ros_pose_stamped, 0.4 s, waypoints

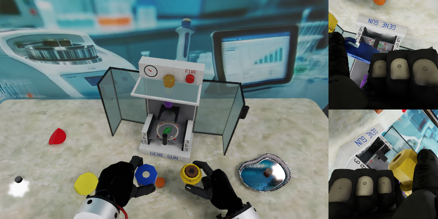R 368 -102 113, 30 95 -8, -96 29 -2, 44, tips -44 -95 214, -42 -162 211, -15 -109 143, -2 -110 132, 8 -111 124. L 340 47 167, 38 -68 -63, 88 48 1, 52, tips -36 92 212, -39 169 211, -10 112 139, 3 112 130, 13 114 120. Camera 74 -14 715, 70 0 -72, -1 -100 0
right_pose: {position: {x: 0.3685, y: -0.1021, z: 0.1128}, orientation: {x: -0.442, y: 0.587, z: 0.397, w: 0.550}}
right_gripper: {position: 0.0442}
right_thumb: {thumb_x: -0.0438, thumb_y: -0.0946, thumb_z: 0.2136}
right_index: {index_x: -0.0424, index_y: -0.1617, index_z: 0.2115}
right_middle: {middle_x: -0.0154, middle_y: -0.1092, middle_z: 0.1429}
right_ring: {ring_x: -0.0023, ring_y: -0.1097, ring_z: 0.1320}
right_little: {little_x: 0.0085, little_y: -0.1114, little_z: 0.1238}
left_pose: {position: {x: 0.3404, y: 0.0468, z: 0.1669}, orientation: {x: 0.464, y: 0.774, z: -0.217, w: 0.373}}
left_gripper: {position: 0.0523}
left_thumb: {thumb_x: -0.0358, thumb_y: 0.0920, thumb_z: 0.2120}
left_index: {index_x: -0.0387, index_y: 0.1692, index_z: 0.2107}
left_middle: {middle_x: -0.0097, middle_y: 0.1116, middle_z: 0.1393}
left_ring: {ring_x: 0.0026, ring_y: 0.1123, ring_z: 0.1302}
left_little: {little_x: 0.0129, little_y: 0.1136, little_z: 0.1196}

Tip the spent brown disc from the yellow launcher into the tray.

right_pose: {position: {x: 0.3928, y: -0.2059, z: 0.1010}, orientation: {x: -0.556, y: 0.620, z: 0.334, w: 0.441}}
right_gripper: {position: 0.0264}
right_thumb: {thumb_x: -0.0443, thumb_y: -0.0948, thumb_z: 0.2135}
left_pose: {position: {x: 0.3185, y: 0.0461, z: 0.0706}, orientation: {x: 0.466, y: 0.777, z: -0.222, w: 0.359}}
left_gripper: {position: 0.0380}
left_thumb: {thumb_x: -0.0361, thumb_y: 0.0921, thumb_z: 0.2120}
